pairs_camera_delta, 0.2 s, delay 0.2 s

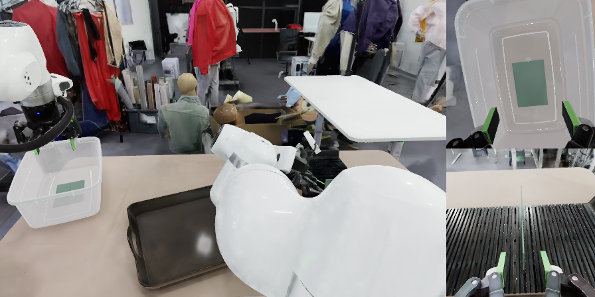R 280 120 787, 86 43 27, 5 46 -89, 48. L -470 4 812, -8 76 65, 93 -17 32, 87. Camera 533, 0 -89 -46

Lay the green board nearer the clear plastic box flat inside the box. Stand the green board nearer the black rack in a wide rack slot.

R: position x=-35 y=-30 z=-18 rotation rx=-0.1 ry=+0.0 rz=-0.1 grip=+14 | L: grip=+1
